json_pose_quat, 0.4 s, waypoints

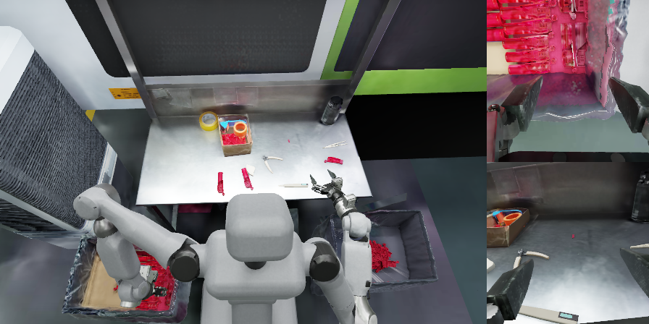R 417 -325 172, 92 28 -27, 29 -96 0, 88. L -55 429 -88, 5 -1 -100, -9 -100 1, 68. Camera -154 38 1262, 50 -1 -86, -1 -100 0
{"right": {"position": [0.417, -0.325, 0.172], "rotation": [0.088, -0.789, -0.118, -0.596], "gripper": 0.088}, "left": {"position": [-0.055, 0.429, -0.088], "rotation": [0.006, 0.999, -0.045, 0.025], "gripper": 0.068}}

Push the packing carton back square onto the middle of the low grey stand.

{"left": {"position": [-0.033, 0.448, -0.076], "rotation": [0.002, 0.998, -0.047, 0.034], "gripper": 0.066}}
